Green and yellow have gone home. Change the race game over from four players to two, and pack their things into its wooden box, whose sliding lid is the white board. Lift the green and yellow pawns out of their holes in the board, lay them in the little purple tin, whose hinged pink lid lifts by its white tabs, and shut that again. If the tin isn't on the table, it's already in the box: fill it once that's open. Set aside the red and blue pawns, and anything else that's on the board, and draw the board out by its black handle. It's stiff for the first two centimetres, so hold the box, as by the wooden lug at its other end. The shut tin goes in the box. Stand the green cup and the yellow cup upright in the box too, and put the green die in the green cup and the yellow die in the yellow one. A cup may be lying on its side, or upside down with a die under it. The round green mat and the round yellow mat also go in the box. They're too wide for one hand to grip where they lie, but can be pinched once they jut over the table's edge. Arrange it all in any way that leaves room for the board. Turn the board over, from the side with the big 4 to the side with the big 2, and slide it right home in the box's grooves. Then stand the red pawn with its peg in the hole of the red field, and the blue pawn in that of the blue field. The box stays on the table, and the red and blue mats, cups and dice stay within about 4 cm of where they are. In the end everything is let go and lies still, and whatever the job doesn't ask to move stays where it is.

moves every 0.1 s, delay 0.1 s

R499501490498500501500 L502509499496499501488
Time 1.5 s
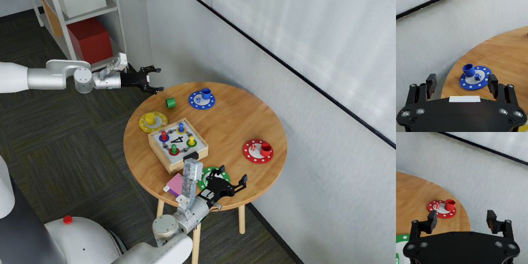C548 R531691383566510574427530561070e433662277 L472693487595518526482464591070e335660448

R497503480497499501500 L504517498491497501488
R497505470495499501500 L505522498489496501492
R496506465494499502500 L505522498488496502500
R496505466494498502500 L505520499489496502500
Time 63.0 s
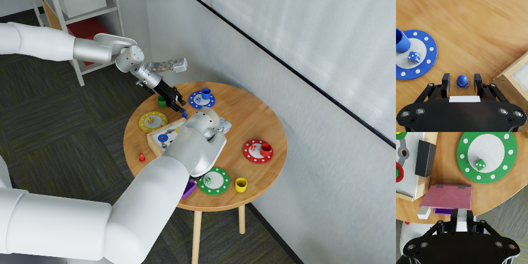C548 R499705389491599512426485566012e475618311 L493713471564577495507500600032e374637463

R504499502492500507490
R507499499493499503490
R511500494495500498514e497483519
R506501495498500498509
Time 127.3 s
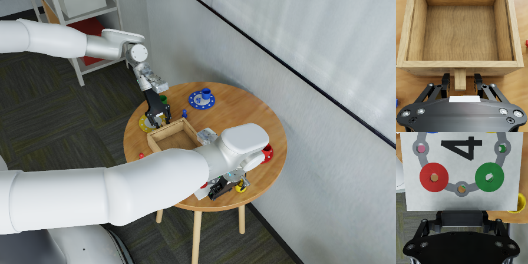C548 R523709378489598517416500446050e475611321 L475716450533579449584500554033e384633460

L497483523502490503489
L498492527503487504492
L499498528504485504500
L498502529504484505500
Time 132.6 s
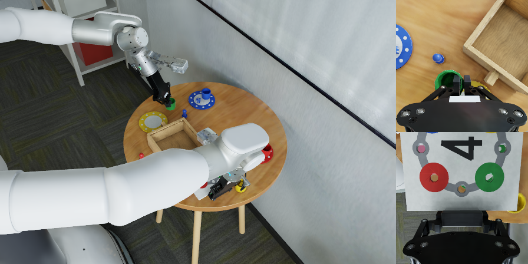C548 R523709378489598517416500446050e475611321 L481702461539591485535500593005e377628467

L516491468500503499496
L515497471500504500496
L513502475500504500496
L509505480
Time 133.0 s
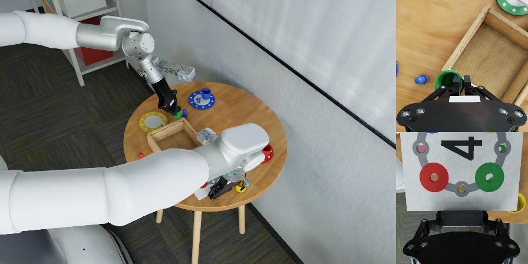C548 R523709378489598517416500446050e475611321 L487701449539591483540500592005e382629464

L507505485500502500496
L505505487
L505504491500502500496
L504504493
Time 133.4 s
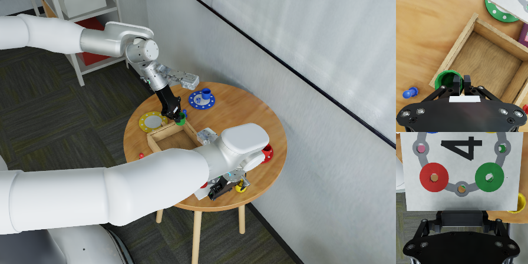C548 R523709378489598517416500446050e475611321 L490702443539591482543500590005e385630461

L503504494
L503504494500501500496
L502504493
L502504494500502500496
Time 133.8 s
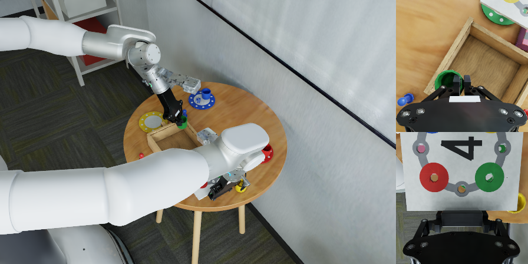C548 R523709378489598517416500446050e475611321 L491703440539590481544500590005e387630460

L502503495
L501501499
L501500500
hold
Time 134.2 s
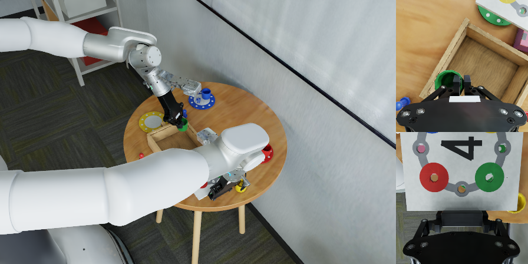C548 R523709378489598517416500446050e475611321 L492704439538590481545500589005e387631459

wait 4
L500509500
L500519500
L498524500
L497522500
L499517500
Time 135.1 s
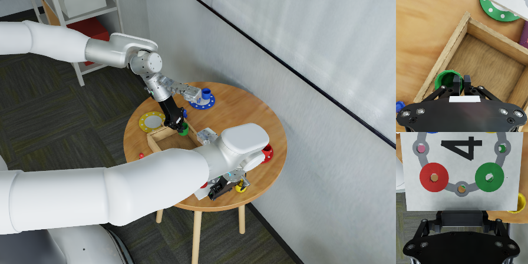C548 R523709378489598517416500446050e475611321 L492711439539590481546499589005e388633457

L499514500
L499510500
L499508500
L499508500
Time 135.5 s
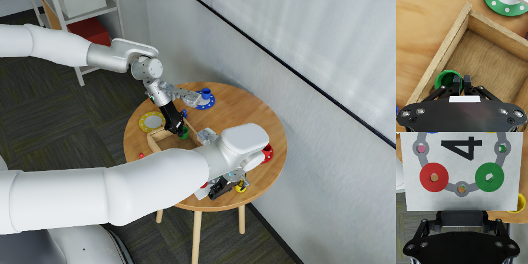C548 R523709378489598517416500446050e475611321 L492715439538590481546500589005e389634455

L499509500
L499510500
L499509500
L498506500
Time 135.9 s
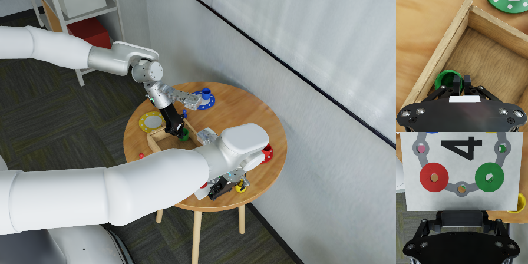C548 R523709378489598517416500446050e475611321 L492718439538590481546500589005e389635454

L498503500500499501514
L499502500500500501510
L500501500500500500507
hold
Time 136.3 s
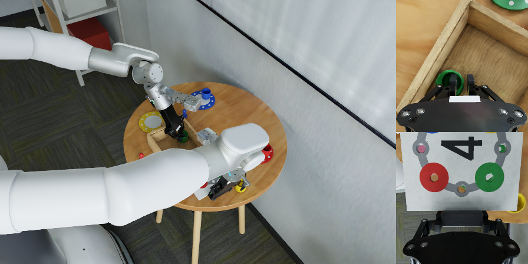C548 R523709378489598517416500446050e475611321 L492719439538591481546500589013e390636453

hold
hold
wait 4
R494494506504499499490 L499489500
R488488512507498497490 L499478500499499500500
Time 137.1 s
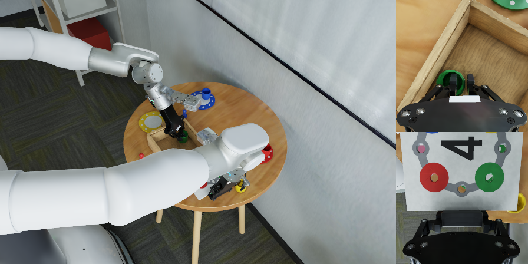C548 R522709379489598518416501446050e475610319 L491719439538591481545500589013e389636454

R478477520512497496490 L496470499494495496518
R470469526516496495490 L491468499489491493518
R471470525515496495490 L487478500489492494512
R475475521512496496490 L489483498490494495500
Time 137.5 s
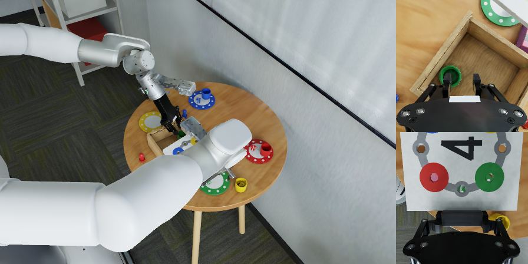C548 R514700388495594535419516444050e476602307 L489708439545586476537507593030e381636460

R477477519511496496490 L490484497490494495500
R486486511507498498490 L494492499495496498500
R486486511507498498490 L493492499494497498500
R483481517510498496490 L492486497491496496500
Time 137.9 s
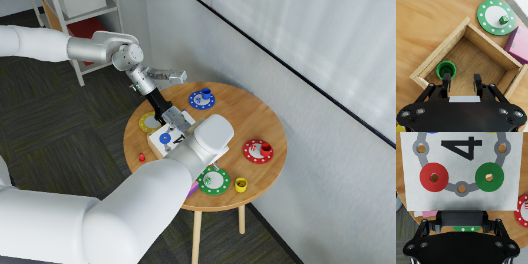C548 R506692395498588547422528444050e476599299 L485703439551581470531515594031e371639463

R478478520511497496490 L490485501490494497500
R481481517510497497490e497504485 L488482499487494497500
R483483514509497497490e498505487 L486478499485493496500
R490491507505499499490 L485478501484493496500
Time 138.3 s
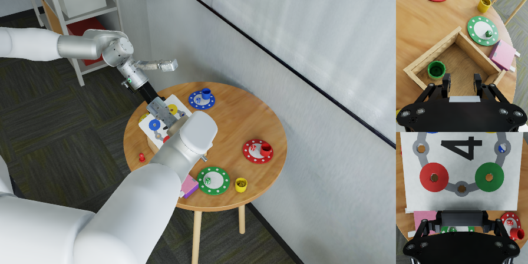C548 R499684402501581559426540446050e475599294 L481695438558572461524530592031e363642465

R495498501 L485478499484494496500
L485478500483495497500
L485478500483495498500
L486478501483496499500
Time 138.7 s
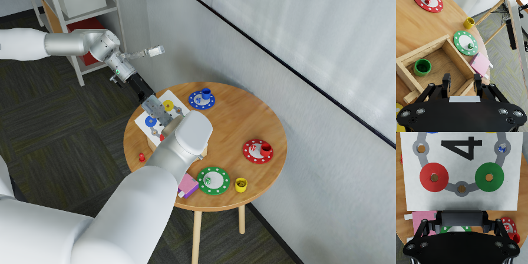C548 R497683403501579561427542446050e475599292 L475686438564558450519552584031e352644466

L485478500483497499500
L485478500483497500500
L485479500483498500500
L491488500490499500500
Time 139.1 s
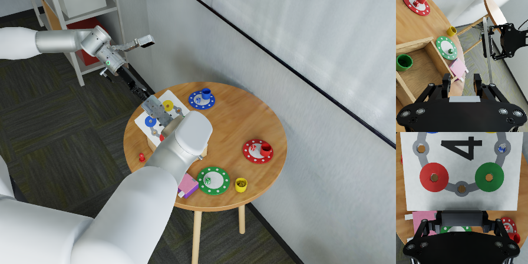C548 R497683403500579561427542446050e475599292 L469676437567543440515571568031e345644466

L493491500491500501500
L493486496488501501500
L494488499489500501500
L499495497493499501500
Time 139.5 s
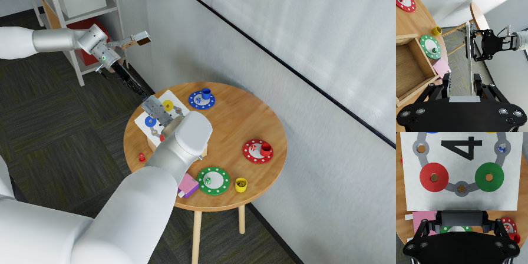C548 R497683403500579561427542446050e475599292 L466670436567533433515581556031e343644466

L503499495496499500500
L504500493497500500500
L505500493
L505500494498500500500e505498502
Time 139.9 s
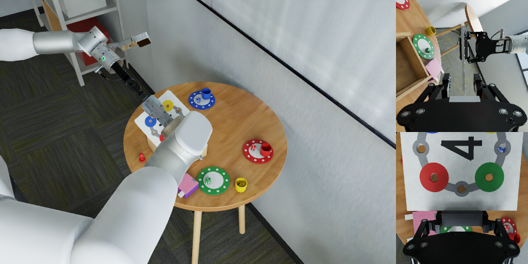C548 R497683403500579561427542446050e475599292 L466669434567530432514585551031e343645465

L504499493497501500500e505497502
L503501496
L502500498
L501500498
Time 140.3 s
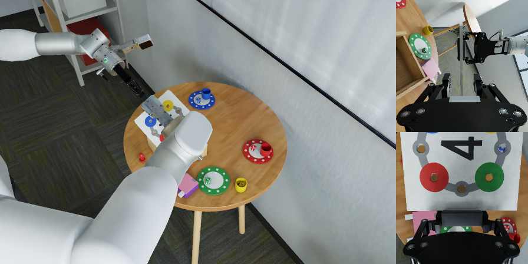C548 R497683403501579561427542446050e475599292 L468669432567528431514586549031e344645465

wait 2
L505502495
L508503492
L508503492
L505502496
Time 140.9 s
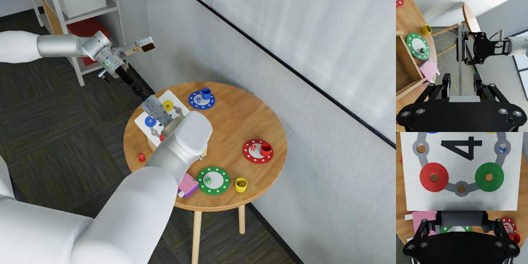C548 R497683403501579561427542446050e475599292 L470670430566528431514586549031e346646464

L504502497
L505502496
L505502495
L505502496
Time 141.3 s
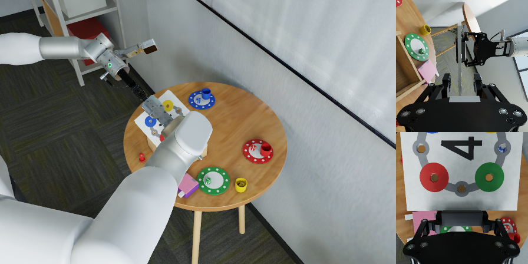C548 R497683403501579561427542446050e475599292 L471670428566528431514586549031e348647464

L505503496
L504502497
L502501499500500500468
L501500501500500500468e500496503
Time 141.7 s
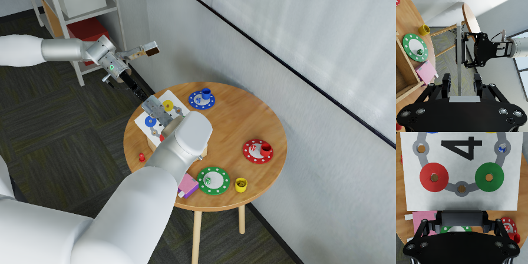C548 R497683403501579561427542446050e475599292 L473671427566528431515586549025e349648463

L500501501500500500481e500496503
hold
hold
hold
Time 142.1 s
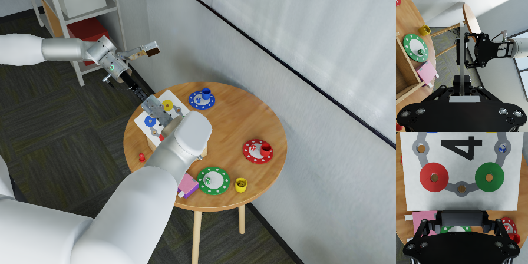C548 R497683403500579561427542446050e475599292 L473671427566528431514586549004e349647464

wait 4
R501501500500500500517
R501501500500500500517
R500501500500500500514
hold
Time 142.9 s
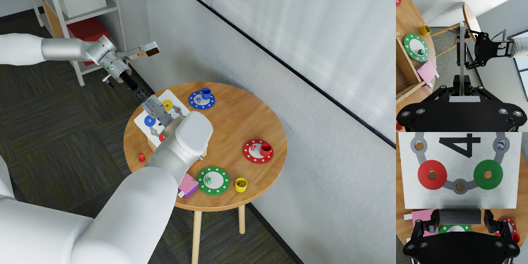C548 R498683403501579561427542447064e475599292 L473672427566528431514586549004e349647464

hold
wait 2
R500492493
R502484485
R505478481
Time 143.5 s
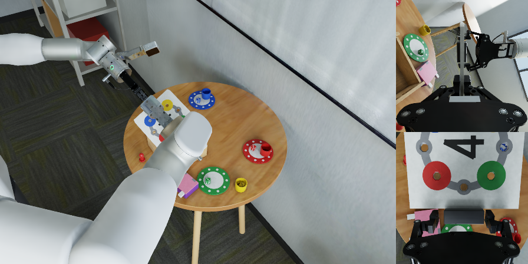C548 R497681401500579561427542446065e474599290 L473671427566528431515586549004e349647464

R504478481
R502486489
R502494497
hold
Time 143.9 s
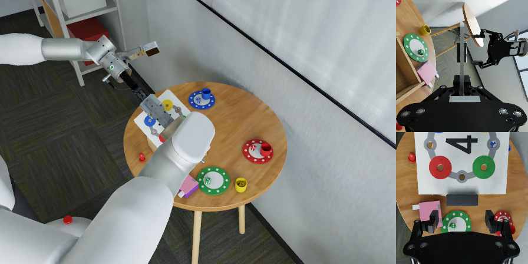C548 R498675396500579561426542447065e472596284 L473671427566528431514586549004e348647464

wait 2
R502507503497499502500 L494502508499495502496
R503515506495498504500 L487504517498490503496
R504523509492497505500 L480508524498487504496
R504529510490497507500 L477509526498486504496
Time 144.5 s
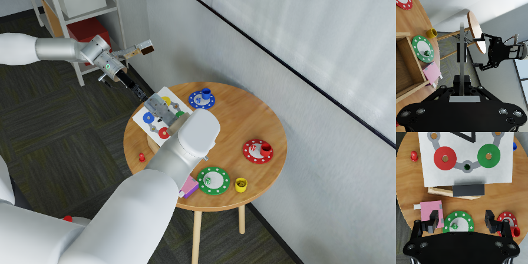C548 R499679397496582557426536443065e474597290 L470673432572529437507587548004e343646464

R504524510493497505500 L481507519498490503496
R505525509493497505500 L481507519498490502496
R505529509491497507500 L479506524497486502496
R504524510492498506500 L481508521498489503496
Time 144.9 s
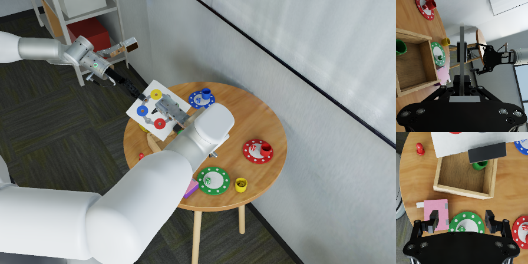C548 R501689401486587547427523436065e476600304 L463675442582530450495589545004e330643464

R504524510492498506500 L481507519497490502496
R505528511492497507500 L479506524496487500496
R504525509493497506500 L480509520497489501496
R503520507495498504500 L481508519496489501496
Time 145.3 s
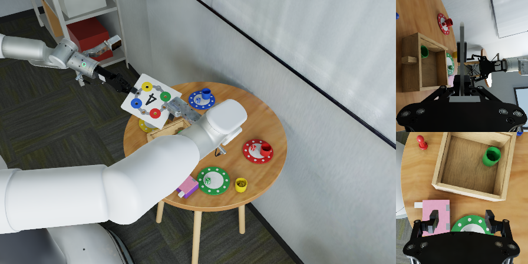C548 R502698404475590535429508430065e475608321 L455678452589529464485591538004e319638464

R504516507496499504500 L479506524496487500496
R502513506496499503500 L481508520497490500496
R501507504 L481508518496490500496e484492494
R500503502 L479507524495487499496
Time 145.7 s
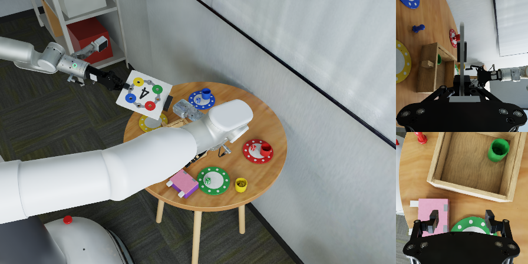C548 R503704406470591529430500428065e470615334 L448681461594527478480593530004e312633463

R500501501 L481507520496489499496
L481507519496490498496
R498500501 L479506523495488497496
L481508521496489498496
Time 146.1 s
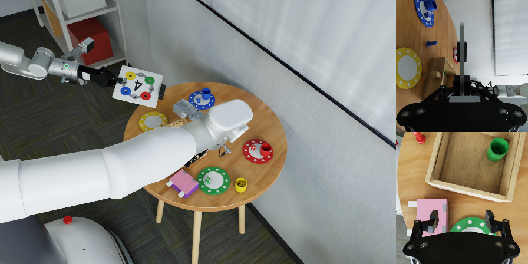C548 R503704407471591529430500428065e470616335 L440683471597523493479596519004e306631460

L481508522496490497496
L479507525495488496496e487511482
L481508522496489497496e488514480
L483507520496490496496
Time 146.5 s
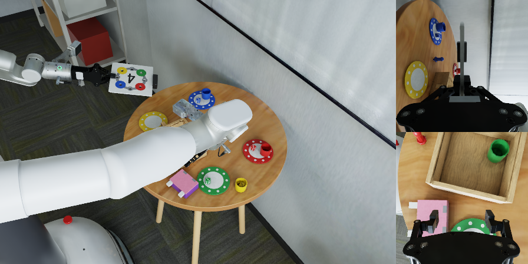C548 R503704407470591529430500428065e470616335 L432686480598519508481598509004e302632456

L485504520497491496496
L485506518497492497496
L488504514498494497496e494515482
L492503509499496498496e495515481
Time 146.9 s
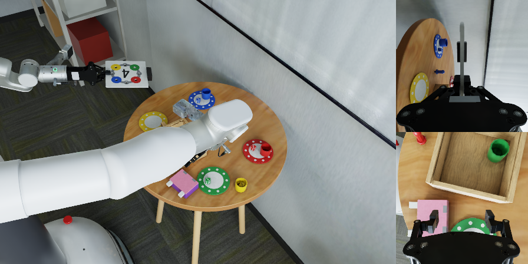C548 R503704407470591529430500428065e470616335 L427688487597514518485599502004e299635451

L493501509499496498496
L494500508499497498496
L494501507499497498496
L494502506499498498496e498510487
